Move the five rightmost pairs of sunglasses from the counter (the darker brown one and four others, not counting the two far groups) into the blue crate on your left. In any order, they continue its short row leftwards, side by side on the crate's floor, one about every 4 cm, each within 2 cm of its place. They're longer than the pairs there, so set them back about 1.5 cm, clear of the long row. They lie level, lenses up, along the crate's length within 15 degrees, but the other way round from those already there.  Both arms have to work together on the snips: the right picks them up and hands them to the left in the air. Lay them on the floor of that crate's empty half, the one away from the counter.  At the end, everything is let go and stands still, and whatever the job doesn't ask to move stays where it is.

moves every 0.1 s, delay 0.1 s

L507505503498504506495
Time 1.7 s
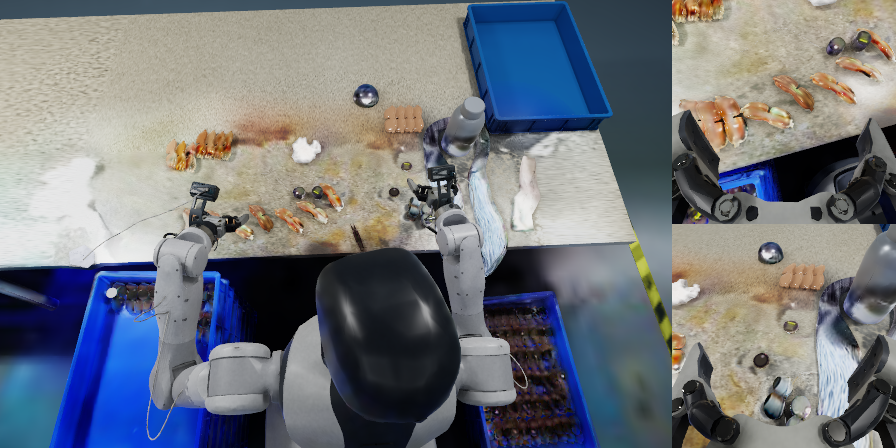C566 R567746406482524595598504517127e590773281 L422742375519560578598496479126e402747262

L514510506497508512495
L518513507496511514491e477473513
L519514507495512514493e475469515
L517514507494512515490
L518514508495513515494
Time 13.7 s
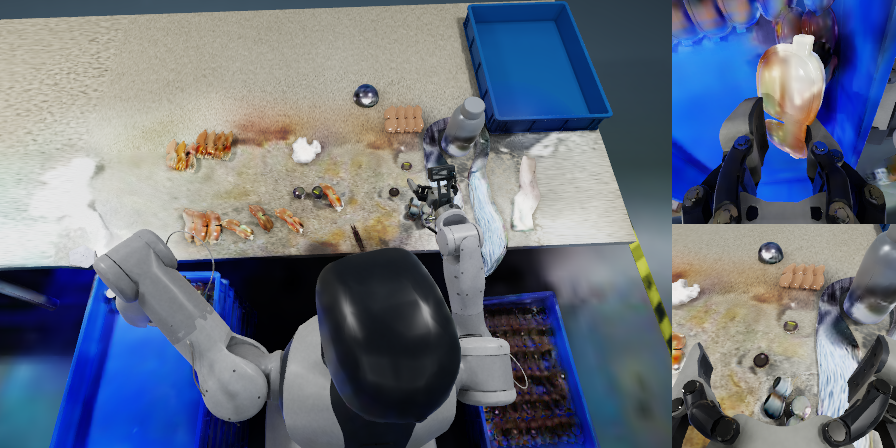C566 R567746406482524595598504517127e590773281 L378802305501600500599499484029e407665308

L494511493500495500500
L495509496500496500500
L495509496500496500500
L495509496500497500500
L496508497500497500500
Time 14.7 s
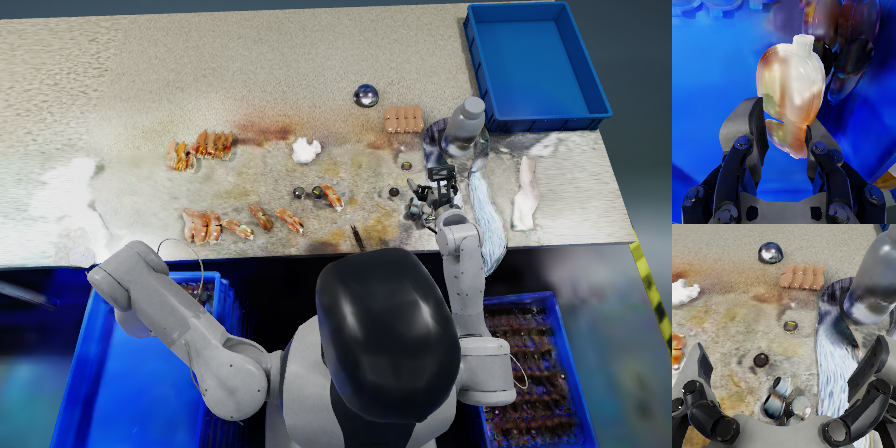C566 R567746406482524595598504517127e590773281 L374811300500600500600500498029e400673305

L498502499
hold
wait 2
L495509501
L491515502
L491516501
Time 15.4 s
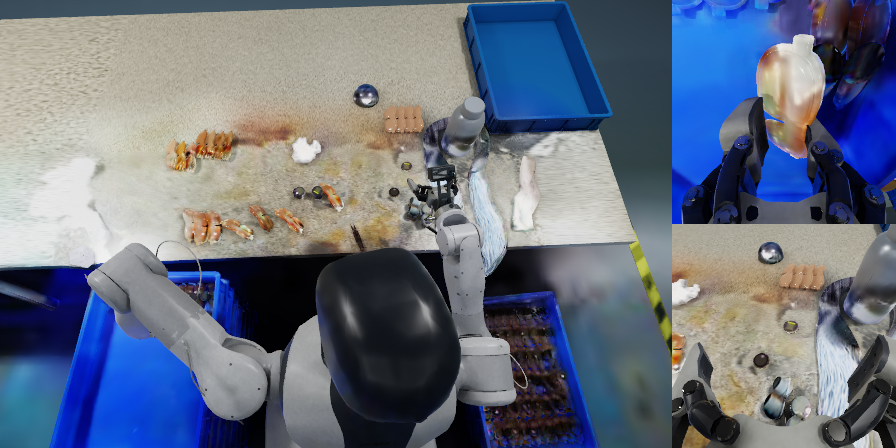C566 R567746406482524595598504517127e590773281 L372814300500600500600500499029e399676305

L495514501
L499512500
L500510500
L500508499
L500507499
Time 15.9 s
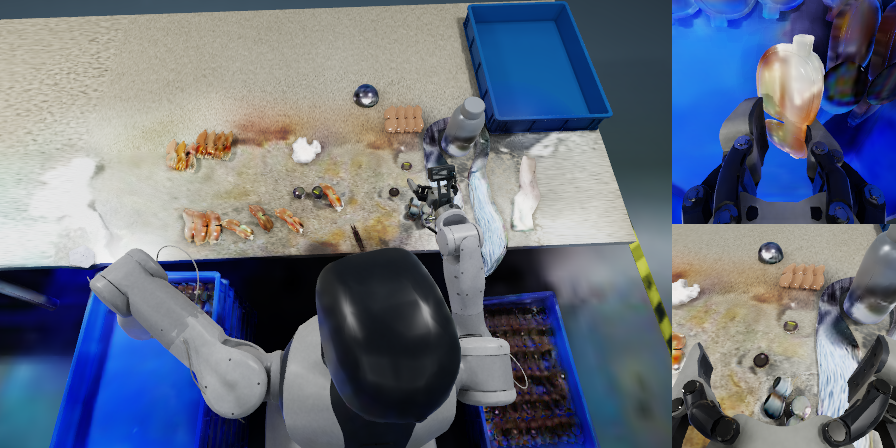C566 R567746406482524595598504517127e590773281 L371819300500600500600500499029e397682305

L500507500
L499507500
L499507500
L499504500
hold
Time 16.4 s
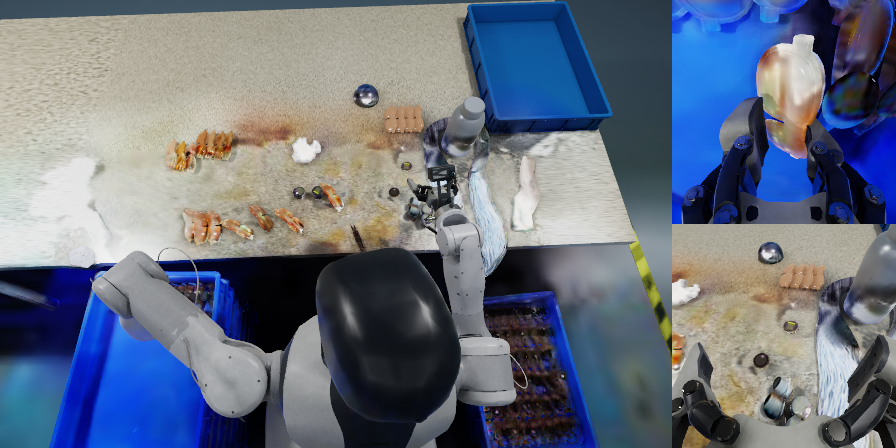C566 R567746406482524595598504517127e590773281 L371823300500600500600500499029e396685305

hold
hold
hold
L500500500499500500514
L500500500499500500509
L500500500500500500506
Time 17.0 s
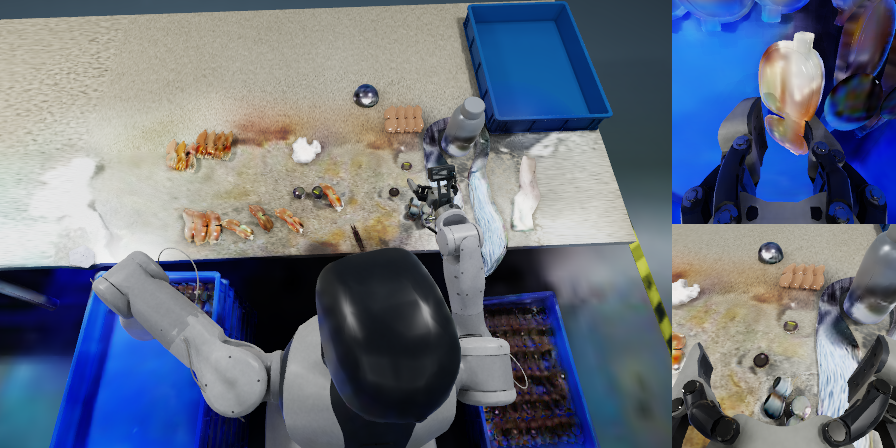C566 R567746406482524595598504517127e590773281 L371823300500600500600500499035e396685305

hold
hold
hold
L501486500
L501473500
L500459502501507500500
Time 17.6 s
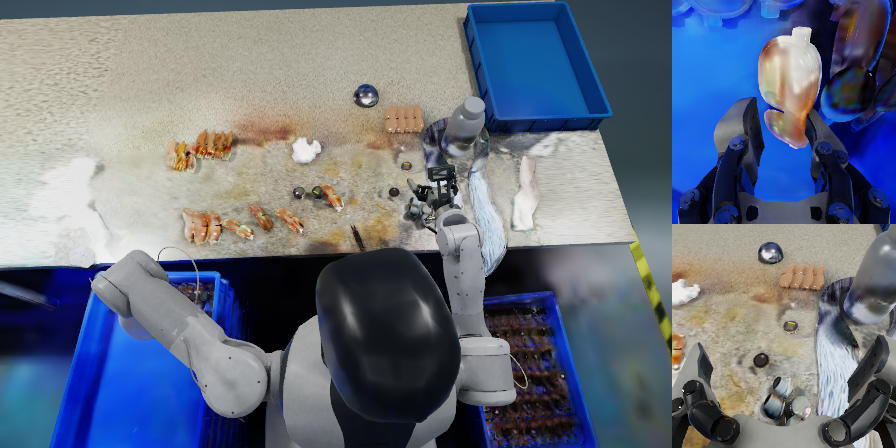C566 R567746406482524595598504517127e590773281 L371818300500600500600500499038e398680305

L499452501502515500500
L504456506502516501500
L510464510502515502500
L519474516502517501500
L522480519502517501500
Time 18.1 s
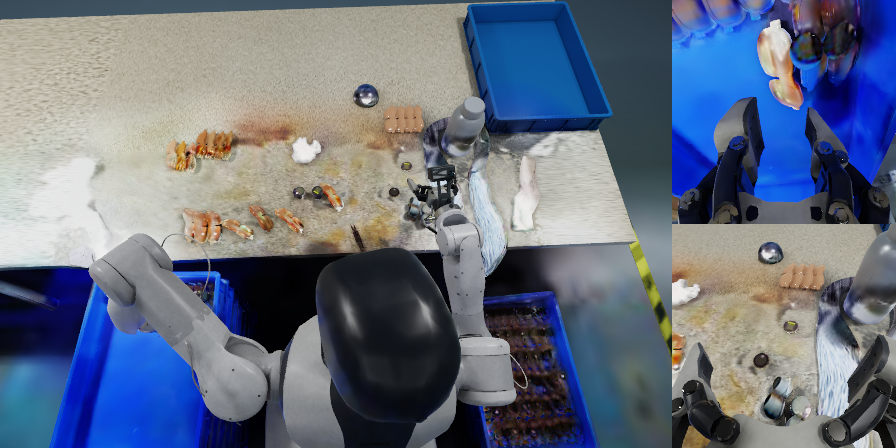C566 R567746406482524595598504517127e590773281 L375799304500600502596501470038e407664307

L525486522502516501500e517482502
L527489523502515500500e516485502
L529490524502514500500
L528491524502515501500
L528491524502515501500
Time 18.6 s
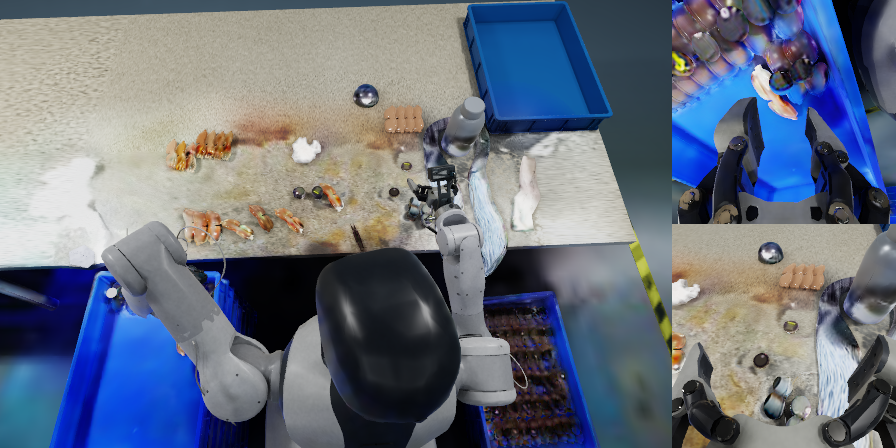C566 R567746406482524595598504517127e590773281 L386794314499600505586503448038e416657309

L528491523502514500500
L528491523502514501500
L528491523502515501500
L529491524502515501500
L528492524502514501500
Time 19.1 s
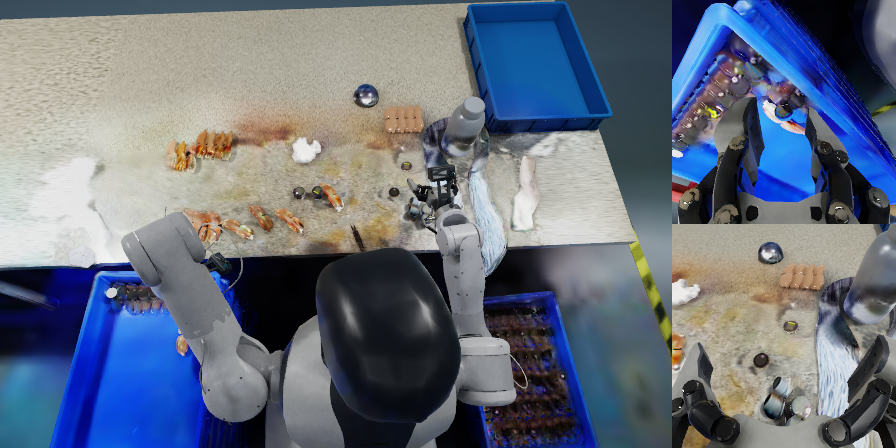C566 R567746406482524595598504517127e590773281 L401789326499600508568507427038e427652311

L528492524502515501500
L528493524501515502500
L528494524501515502500e513494499
L529494524502515501500e511495499
L529494526503514501500
